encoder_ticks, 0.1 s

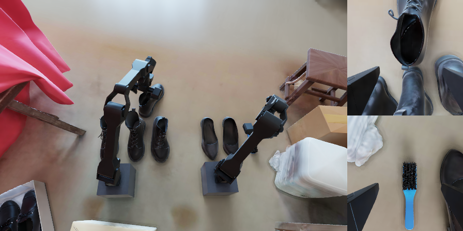R joints -41 122 74 -57 17 141, 204 -491 126, -37 -6 -93, -2 100 -6, 86. L joints -18 135 114 -69 -8 2, 441 129 186, 4 13 -99, -35 -93 -13, 86. Camera -154 -18 1085, 46 -2 -89, -2 -100 1
1584,3435,2893,1403,2242,3655,86,1840,3584,3350,1259,1958,2076,86

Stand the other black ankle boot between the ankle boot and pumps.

1584,3435,2893,1403,2242,3655,86,1804,3667,3450,1329,1901,2138,86
